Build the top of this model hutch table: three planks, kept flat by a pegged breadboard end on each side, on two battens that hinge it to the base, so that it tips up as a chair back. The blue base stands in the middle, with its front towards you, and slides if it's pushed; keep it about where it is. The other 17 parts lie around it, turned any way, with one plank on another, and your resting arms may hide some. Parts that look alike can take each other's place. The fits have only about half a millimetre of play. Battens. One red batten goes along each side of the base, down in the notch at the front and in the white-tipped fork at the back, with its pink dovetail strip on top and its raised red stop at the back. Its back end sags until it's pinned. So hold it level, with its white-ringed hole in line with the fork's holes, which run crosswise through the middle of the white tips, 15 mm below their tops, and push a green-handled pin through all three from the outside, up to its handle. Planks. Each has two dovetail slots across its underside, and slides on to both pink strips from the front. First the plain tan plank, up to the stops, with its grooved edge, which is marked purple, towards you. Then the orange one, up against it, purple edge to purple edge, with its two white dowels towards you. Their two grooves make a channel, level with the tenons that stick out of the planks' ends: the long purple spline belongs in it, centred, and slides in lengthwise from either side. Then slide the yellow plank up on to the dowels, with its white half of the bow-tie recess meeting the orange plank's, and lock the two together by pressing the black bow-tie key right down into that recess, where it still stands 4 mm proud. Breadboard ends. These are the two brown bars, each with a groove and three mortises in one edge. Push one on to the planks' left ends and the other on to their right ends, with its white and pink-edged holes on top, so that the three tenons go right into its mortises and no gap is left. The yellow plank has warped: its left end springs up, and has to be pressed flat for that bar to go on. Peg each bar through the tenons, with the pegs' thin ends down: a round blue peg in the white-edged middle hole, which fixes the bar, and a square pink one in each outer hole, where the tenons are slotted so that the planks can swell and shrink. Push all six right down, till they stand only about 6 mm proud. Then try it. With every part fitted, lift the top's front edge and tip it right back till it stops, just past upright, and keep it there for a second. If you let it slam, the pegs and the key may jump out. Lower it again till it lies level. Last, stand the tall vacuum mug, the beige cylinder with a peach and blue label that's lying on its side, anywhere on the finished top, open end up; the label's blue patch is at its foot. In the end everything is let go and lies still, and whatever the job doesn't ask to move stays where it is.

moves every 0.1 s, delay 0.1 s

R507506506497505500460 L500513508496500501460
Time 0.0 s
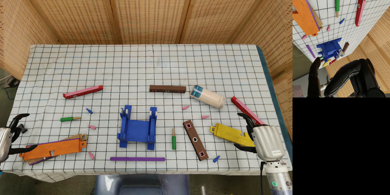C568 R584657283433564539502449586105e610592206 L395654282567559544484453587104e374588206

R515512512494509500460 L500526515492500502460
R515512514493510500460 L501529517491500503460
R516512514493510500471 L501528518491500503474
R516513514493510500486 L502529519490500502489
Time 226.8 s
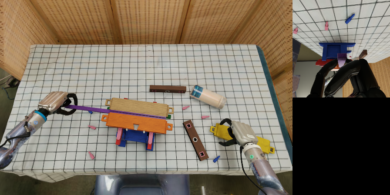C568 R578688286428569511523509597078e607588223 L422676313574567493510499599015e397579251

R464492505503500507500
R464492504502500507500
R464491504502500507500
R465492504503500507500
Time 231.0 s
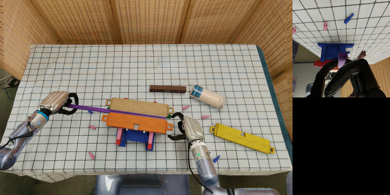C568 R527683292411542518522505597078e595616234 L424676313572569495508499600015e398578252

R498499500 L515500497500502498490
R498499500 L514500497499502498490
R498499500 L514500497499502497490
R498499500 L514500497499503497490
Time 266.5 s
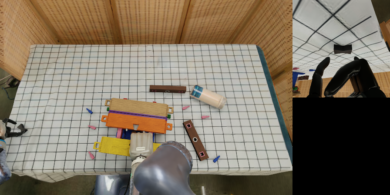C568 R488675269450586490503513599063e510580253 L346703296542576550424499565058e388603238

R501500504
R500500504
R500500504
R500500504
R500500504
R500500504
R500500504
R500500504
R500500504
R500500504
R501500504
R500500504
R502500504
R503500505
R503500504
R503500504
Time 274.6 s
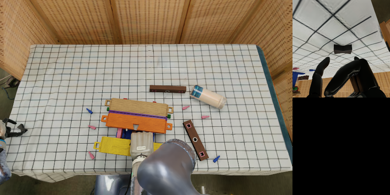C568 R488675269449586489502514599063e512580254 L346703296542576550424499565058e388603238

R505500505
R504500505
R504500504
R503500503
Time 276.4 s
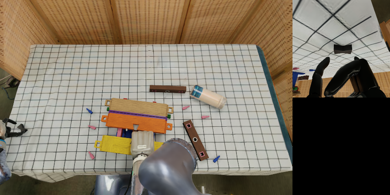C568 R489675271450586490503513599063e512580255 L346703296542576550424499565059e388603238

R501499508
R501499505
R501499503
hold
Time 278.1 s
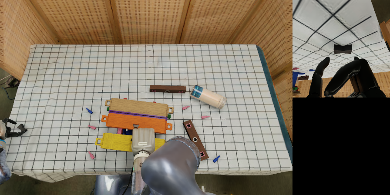C568 R490674273450586491503512599065e514579255 L346703296542576550424499565059e388603238

R500486500
R500486500
R501491500
R501496500
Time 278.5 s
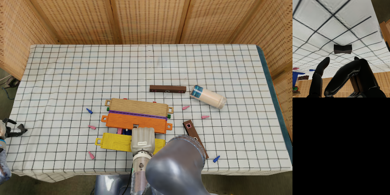C568 R490670273450586491503512599066e515576255 L346703296542576550424499565059e388603238

hold
hold
hold
R500489501500500499516
R500480501500500499516
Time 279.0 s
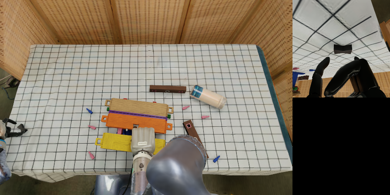C568 R490668273451587491503512599072e516574255 L346703296542576550424499565059e388603238

R496479509503494502509
R494483516506488503500
R494493518507485503500
R494500517507485503500
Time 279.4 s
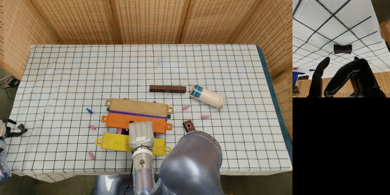C568 R487661278449585490489505599078e521570257 L346703296542576550424499565059e388603238

R495503514507485503500
R494503512507484504500
R494504506507484503500
R495505502507484503500
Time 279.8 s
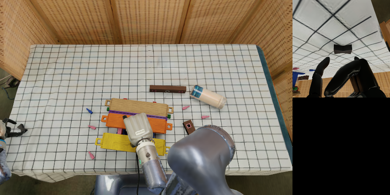C568 R484662282446583487469495595078e525573259 L346703296542576550424499565059e388603238

R494505498507484503500
R495505495508484503500
R494504489508484503500
R494504485508485503500
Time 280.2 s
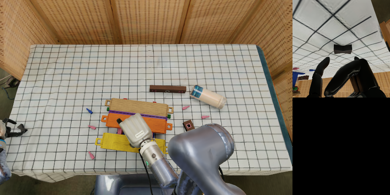C568 R481663281445582484449483584078e527580261 L346703296542576550424499565059e388603238

R493504481508485503500
R493504478508484503500
R494511478507485503500
R495517479506486503500
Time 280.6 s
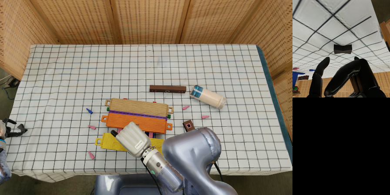C568 R477665272445581480432470567078e526591262 L346703296542576550424499565059e388603238

R498519487503492501500e511527500
R500518496e515519502
R500512501
R499508501
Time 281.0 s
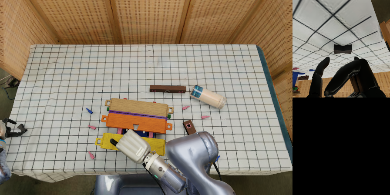C568 R477671269446582479428468561078e529599262 L346703296542576550424499565059e388603238

R500503503
R501501506
R502500509e511496503
R502501509e512496503
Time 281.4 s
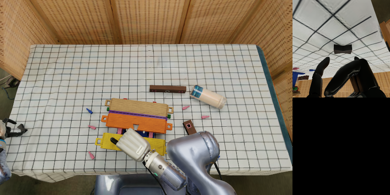C568 R477672271446581478427468561078e530599262 L346703296542576550424499565059e388603238

R502500509
R502499510
R502499510
R502499509
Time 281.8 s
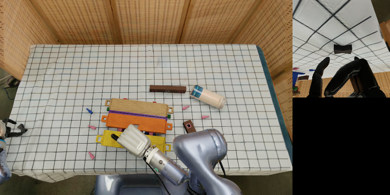C568 R477672274446581478428468561078e533597263 L346703296542576550424499565059e388603238

R502500509
R502500509
R501500507
R501500507
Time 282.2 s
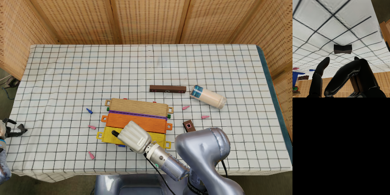C568 R478672277446581478428468561078e533595263 L346703296542576550424499565059e388603238

R502500508
R502499507
R502499505
R502499506
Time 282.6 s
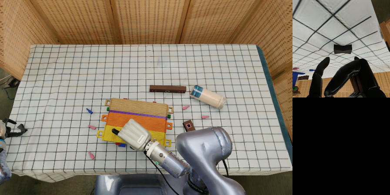C568 R478672278446581477427468561078e534594264 L346703296542576550424499565059e388603238

R502499505
R502499505
R502499505
R502499505
R502499505
R502500505
R502500505
R502499505
R502499505
R502500505
R502500505
R502499505
R502499505
R502499500
R501498494
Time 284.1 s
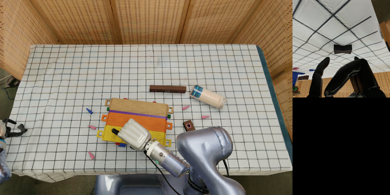C568 R478671278446581478427468560078e534593264 L346703296542576550424499565059e388603238

R501487496
R500478497
R499483500
R499495498
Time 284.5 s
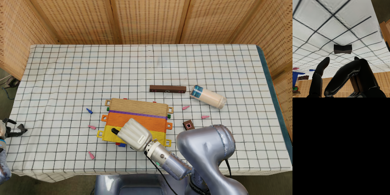C568 R478666278446582479428468561078e534590264 L346703296542576550424499565059e388604238

R499501497
R499501498
R499501498
R499501498
R499501498
hold
L500505500
L500508500
L501510499
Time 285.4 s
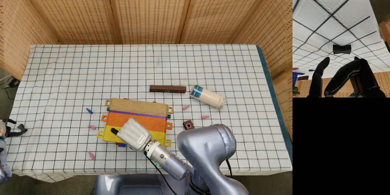C568 R478666278446581479427468561078e533589264 L346703296541576550424499565059e389604238

L501508499499499500500
L501507500
L502507501
L502506501
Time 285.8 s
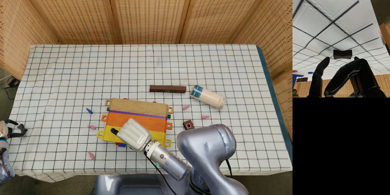C568 R478666277446581479427468561079e533589264 L346706296541577549423499564059e390607237

L501506500
L501504499
L501502500
hold
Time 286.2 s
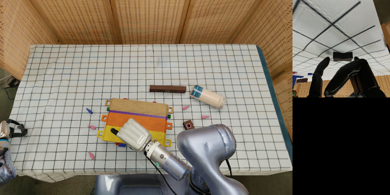C568 R478666277446581479427468561079e533589264 L346708296541577549423499564059e390609237

hold
L501501499500500500466
L501501499500500500466
L500501499500500500486
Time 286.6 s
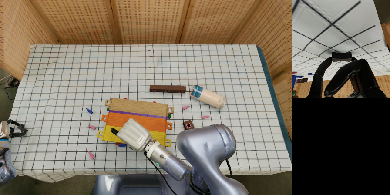C568 R478666277446581479427468561079e533589264 L346708296541577549423499564044e390609237

L500500500500500500490
L500500500500500500490
L500500500500500500490
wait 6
R504491502500502500476 L501489501
R508483503500503500476 L501477503
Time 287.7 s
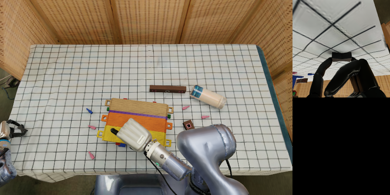C568 R479665277446581478428469562073e534588264 L347708295541577549423500564043e390607238

R520486511500507500488 L509471511502502500490
R530495515499511500500 L517473515503504500490
R537501517498513500500 L524477516502504499490
R523500511499508500500 L514485511
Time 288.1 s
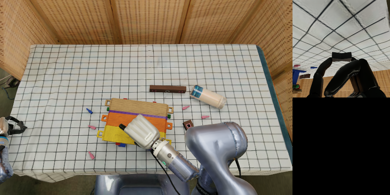C568 R486662281444581483435469569059e538586265 L352699299543576549425500567043e389599240

R523500512499508500500 L516485512501503500490
R529501514498511501500 L522483512501504499490
R537502517498514500500e528501501 L528478517502505499490
R524501511499509500500e521500500 L517485511501503500490
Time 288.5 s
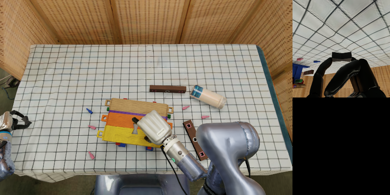C568 R499662287441580490447471580059e545587265 L361692304547575547429500571043e390592244

R522501510498508500500 L518486511501503500490
R528503512498511500500 L523484512501504499490
R535504515498513500500 L529480516502505499490
R522502509499508500500 L518486510501503500490
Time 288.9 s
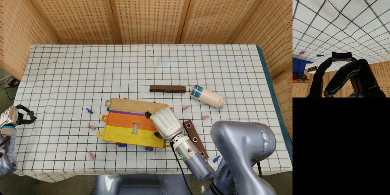C568 R507663290440580494456473586059e551587265 L369687308550574545432500574043e392587246

R521502509499509500500 L519487509501503499490
R527503510498511500500e519501497 L525484510501504499490
R533504513498513500500e522499496 L531481514502505499490
R521503508499509500500 L520487510502503500490
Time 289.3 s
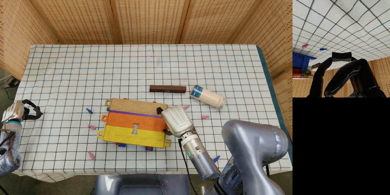C568 R517665294439579500469476592059e557587264 L378682311553573543437500577043e394582249

R519503507499509500500 L519488508501503500490
R523503509498511501500 L526485508500504499490
R529505510497513500500 L533481511501506499490
R519503506499508500500 L520487508501504500490e502491500
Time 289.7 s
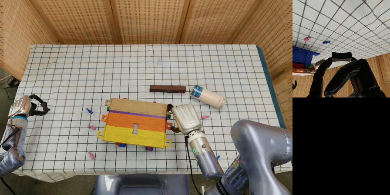C568 R527667298440579508485479597059e561588263 L390676315557572540442500581043e397577251

R517503505499508500500 L520488506501503500490e502492500
R521504506499511500500 L526486506501504499490
R524506506498513500500 L534483508501506499490
R516504504499508501500 L521488506501504499490
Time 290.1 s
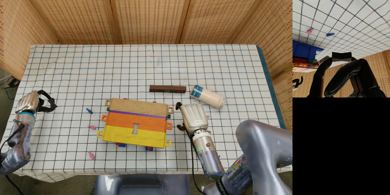C568 R533669299441580513496481598059e563588263 L399672317559572537446500584043e399573251

R514504503499508501500 L521489504501503499490
R519506503498511500500 L527488503501505500490
R522507502497513500500 L536484505501507500490
R514504502499508500500 L522489503501504500490
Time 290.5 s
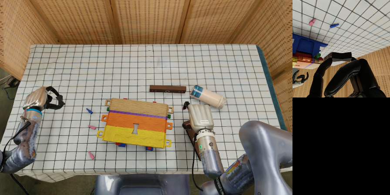C568 R541671300443580519512485598059e565590262 L411667318562571533453500588043e403570253

R512505500499508500500 L522490502501503499490
R515507499498511500500 L528490499500505500490
R519508499498513500500 L537487500501507500490
R512504500499508500500e506506497 L522491501501504500490
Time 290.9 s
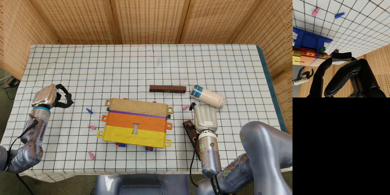C568 R546674300445580524523487596059e566591262 L420664318564571529458500591043e406567254

R510505498499508500500 L522493499500504500490
R512507497498511501500 L529493495500505500490
R515509495497513500500 L538492495501507500490
R511505497499509500500 L524495496500505500490
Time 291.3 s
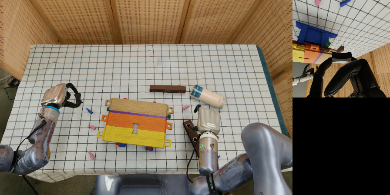C568 R550676298448580529536490593059e567594261 L431661317566571525464500593043e410565256

R509506496499509500500 L524496494500505500490
R510508494498511500500 L529496492500506501490
R511510492498513500500 L537496490500508500490
R508506495499508499500 L523497494500505500490
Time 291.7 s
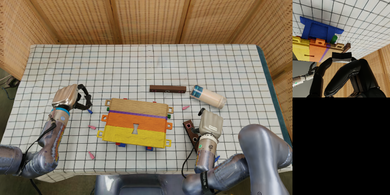C568 R554680296453581534551493586059e566599261 L444659314568571518474500596043e415565258

R507506493499508500500 L522499492500504500490
R508508491498511500500 L527499488501506501490
R509511488497513500500 L536500484500508501490
R506506494499509500500 L523500491500505501490
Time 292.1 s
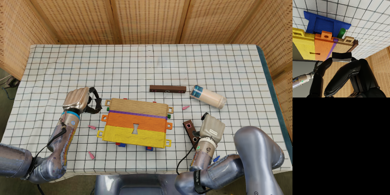C568 R556684292457582538562496578059e564603261 L455659309568572513481500598043e419566260

R505507492499509499500e489505502 L522502489500505500490
R506509489498511499500e486506502 L525503485500506501490e511511506
R505511486497512499500 L533504480500508502490
R504506492499508500500 L521502488500505501490
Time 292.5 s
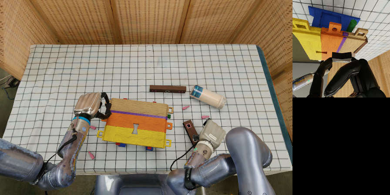C568 R558687288462583540571498570059e561606261 L463660305568573508488500599043e424568262

R503507491499508500500 L520504487500506501490
R505509487498511500500e487505501 L524506483501507502490
R504512484497513500500e484505502 L530508477500508502490
R503507491498508499500 L520505485500505501490
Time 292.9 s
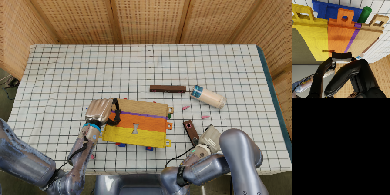C568 R559690283468584543580500559059e558609261 L473662299567574502497499600043e430572264

R501509490499508500500 L518506486500506501490
R502511487499511500500 L521508483501507502490
R503512485498511500500e487503501 L523509480500507502490
R503508489498509500500e486497503 L518507484500505502490
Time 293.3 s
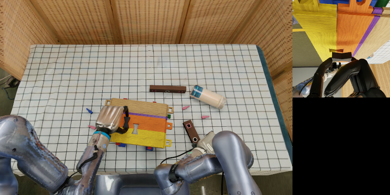C568 R559695278473585545588502548059e555613260 L481665292565576497506499600043e437577266

R502509492498506499500 L513507489501504501490
R502511493499505499500 L510507492501503501490
R502512493499504500500 L507507494501503501490
R503510494499504500500 L505506496
